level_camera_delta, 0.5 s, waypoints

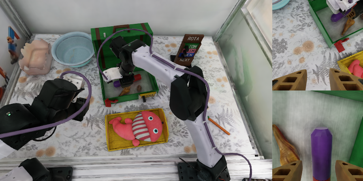R -31 643 405, -20 98 9, -36 -16 92, 40. L -171 520 235, 15 77 62, 97 -1 -23, 27. Camera 702, 5 88 48, 100 -6 0

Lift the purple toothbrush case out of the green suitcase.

R488490502503497503501 L500500500500500500501
